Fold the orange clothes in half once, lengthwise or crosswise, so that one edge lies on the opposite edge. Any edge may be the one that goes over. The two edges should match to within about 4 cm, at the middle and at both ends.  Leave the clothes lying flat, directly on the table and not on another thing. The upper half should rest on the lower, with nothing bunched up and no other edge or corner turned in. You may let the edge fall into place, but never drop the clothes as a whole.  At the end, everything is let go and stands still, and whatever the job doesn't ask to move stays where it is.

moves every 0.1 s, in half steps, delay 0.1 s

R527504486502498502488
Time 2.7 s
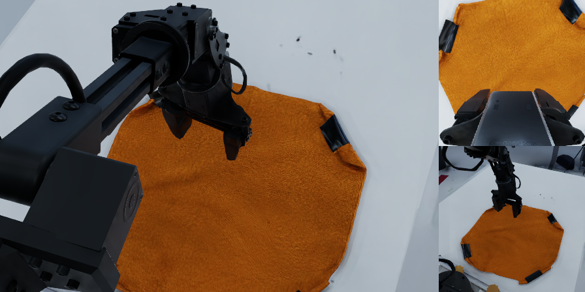C561 R496637327510599494413511548056

R559506471502496504488
R584512457504498504492
R593514452505500507500
R595522448503500506500
R597528448503500506500
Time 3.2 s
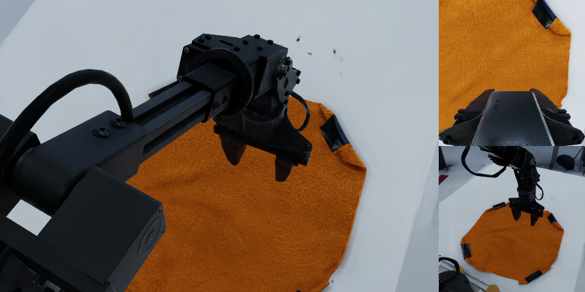C561 R511640320506600497409507541044

R593538450503498506500
R590544454503498506500
R573544464504500504500
R556544475504502502500
R529526489
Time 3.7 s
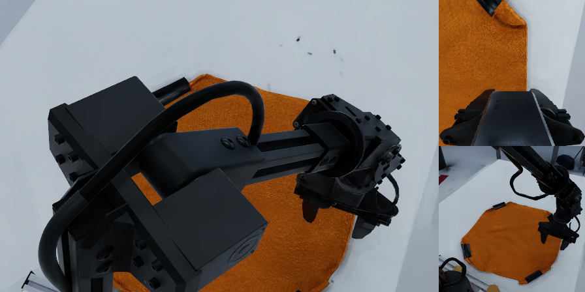C561 R530650309500600498407500536044

R512508495
R508496501
R508496501
R508496501
R508496501
R508496501
R508496501
R508496501
R504498500
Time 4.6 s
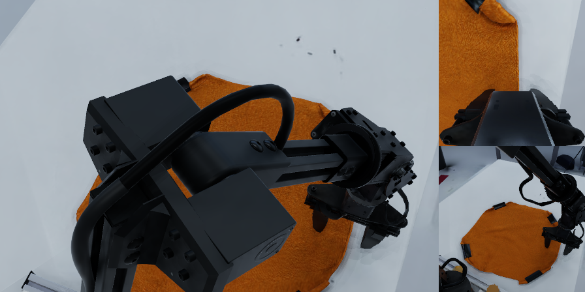C561 R532653308499600499407499537044

hold
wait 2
R504506496
R507516493
R505518492
R498520496
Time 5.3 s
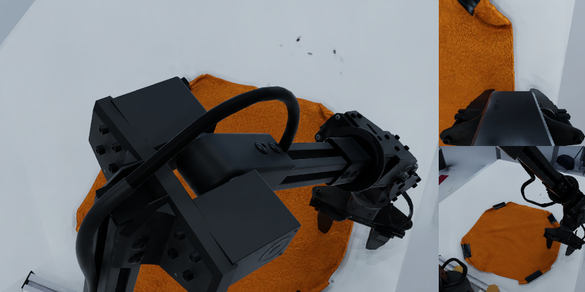C561 R534654308500600500407500537044

R496520498
R496522498
R496514498500500504460
R496508498500500502460
R496508496498500502469
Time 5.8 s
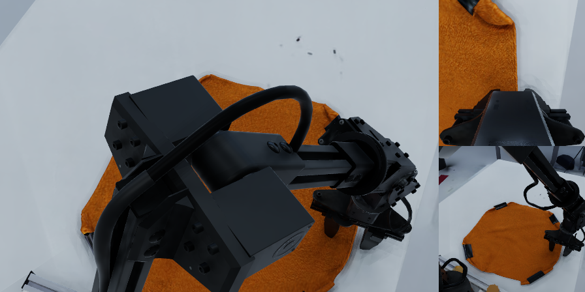C561 R534656308501600501407500538021

R496508496498498502488
R494508495498498504492
R492508495498498504492
R492508495496498504492
R488484499
R486458501
R476426504496500500492
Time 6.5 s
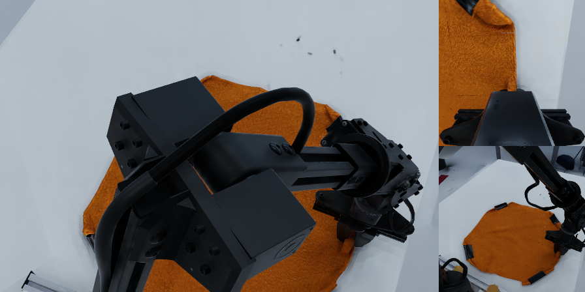C561 R534655308500600501407499538009

R471402511
R460400517497498492492
R456402520495498486492
R441410527493496483492
R435416530492496481492
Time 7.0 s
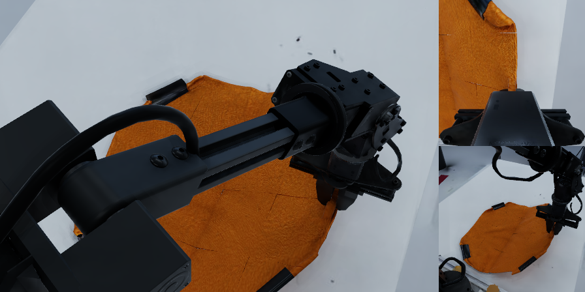C561 R525634311505600498408506539009

R435430528492496481492
R437444527493496483492
R463468515497496492492
R486486503
R499496494
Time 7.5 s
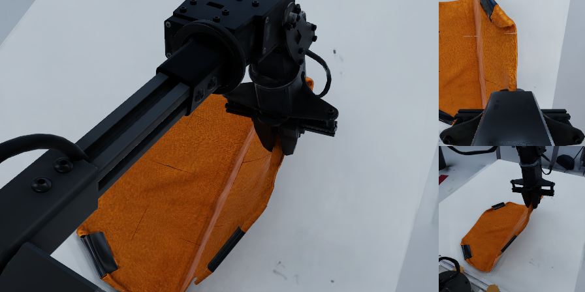C561 R513621318517598494408518535009

R499496494
R499496494
R499498494
R498496496
R498498496
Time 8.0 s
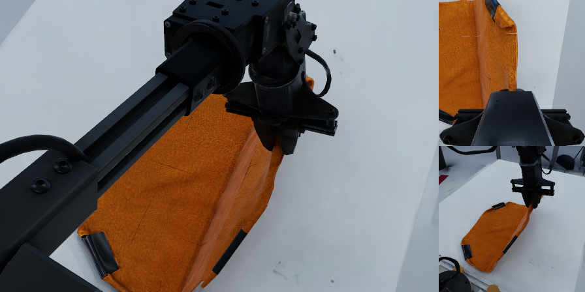C561 R513621318517598494408518536009

R499496494
R499496494
R499496494
R499496494
R499498494
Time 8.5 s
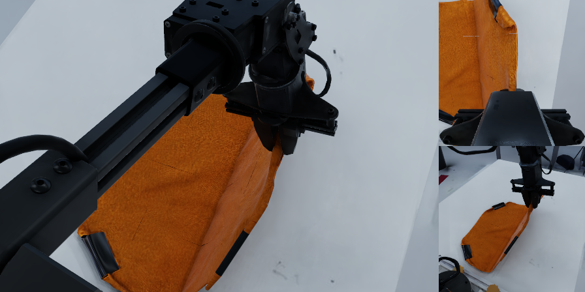C561 R513621317517598494408518536009

hold
hold
R473486510495500492492
R444474521491502483492
R418480539492496479492
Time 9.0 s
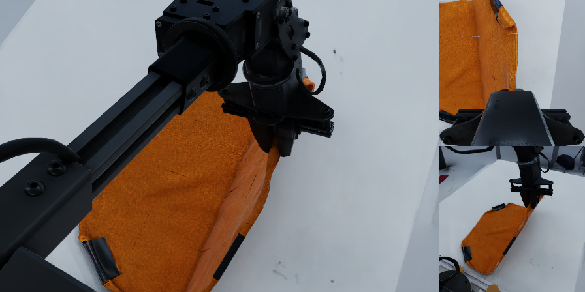C561 R510619317520597490410522538009

R410492544492494477492
R410512544490494475492
R412530542488494475492
R414548539486494477492
R418554537486496477492
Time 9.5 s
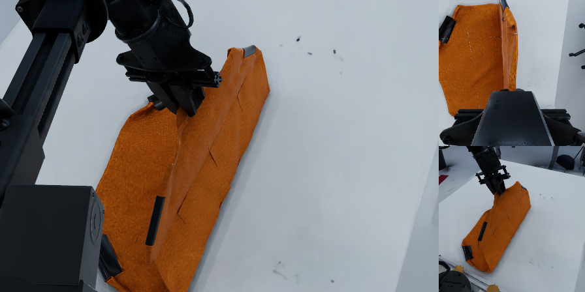C561 R490620327541590484417544535009

R427564534486496477492
R431572534486496475492
R443584527488498477492
R454592522490498481492
R468584517491496485492
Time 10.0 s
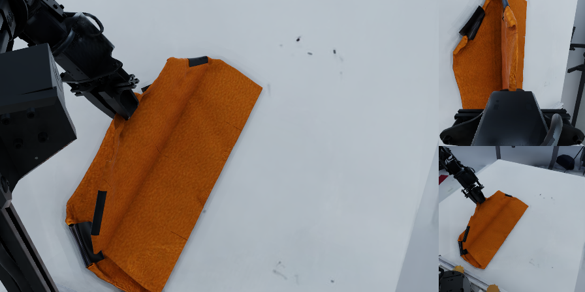C561 R474637334558578476428563530009

R477576516495496490492
R487550507496498496492
R494522503
R496506504
R498506504
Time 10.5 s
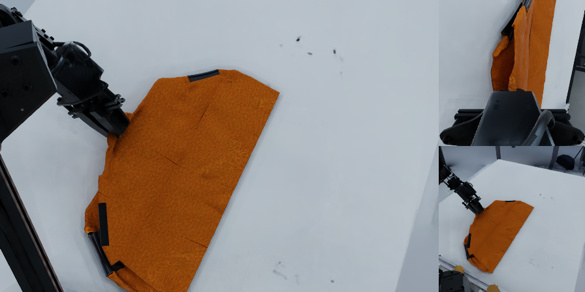C561 R471648336563573473432569526008

R496506504
R496506502
R498506502
R498506502
R498506502
R496506502
R498506502
R498506502
R498506502
R496504504500498500540
R496502502500498500540
R490488505500498500539
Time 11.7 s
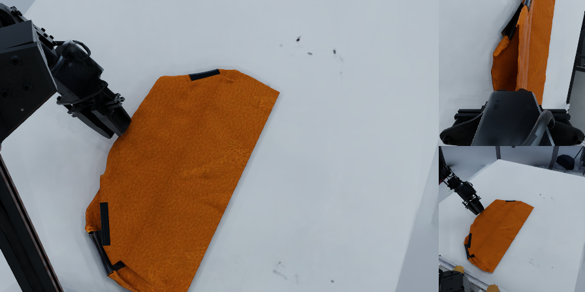C561 R470647336563573473432568527026

R485474507500498500519
R475452508500500500506
R469434511
R469436513
R471446509
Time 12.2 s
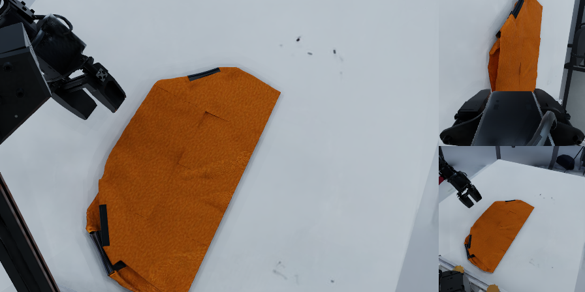C561 R467638338564572473433570527055

R482472504
R492490501
R496500500
R496500498
R496500498
R496500498
R496500498
R496500498
hold
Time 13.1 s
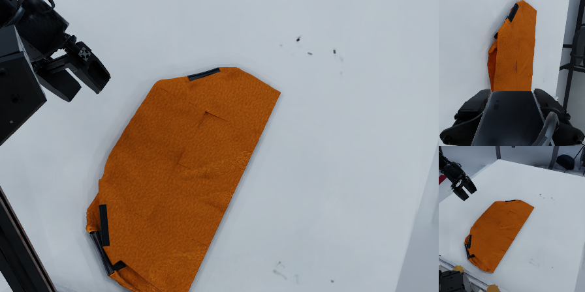C561 R464633340564573474433569528055

hold
hold
hold
hold
hold
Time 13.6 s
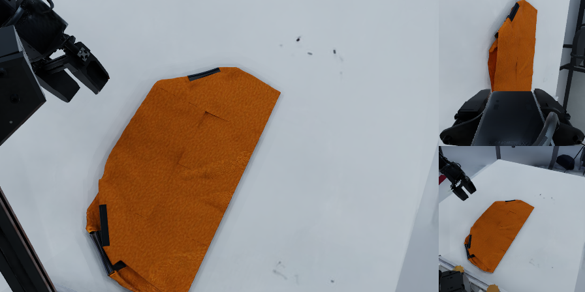C561 R464632339564573474433569527055

hold
hold
hold
hold
hold
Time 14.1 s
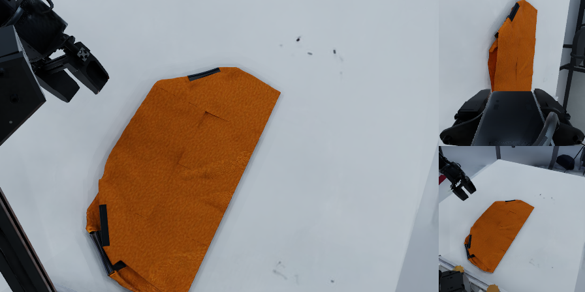C561 R464632339564573474433569527055

hold
hold
hold
hold
hold
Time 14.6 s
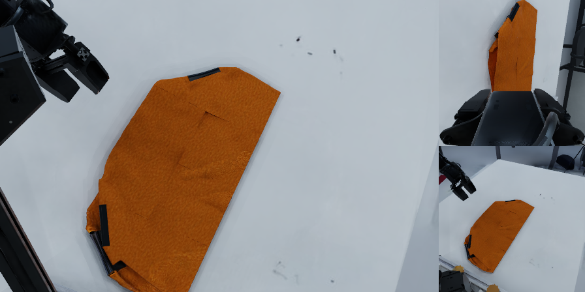C561 R464632339564573474433569527055

done
